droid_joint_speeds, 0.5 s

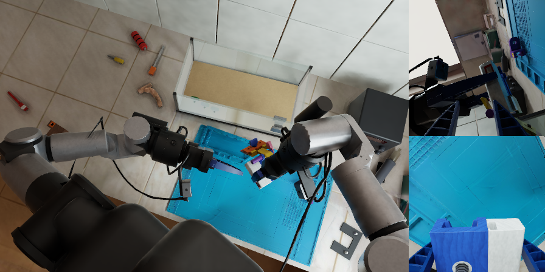R joints -102 -38 90 -74 -118 75 74, 362 -18 114, -25 9 -96, -91 33 26, 86. L joints 2 57 -26 -121 139 27 -62, 306 47 152, 37 -92 -12, 21 21 -96, 38. Camera 127 12 1055, 21 17 -96, 64 -77 0

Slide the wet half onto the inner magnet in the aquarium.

[0.00, 0.00, 0.00, 0.00, 0.00, 0.00, 0.00, 0.56, -0.15, 0.07, -0.16, 0.05, 0.02, -0.15, -0.62, 0.63]
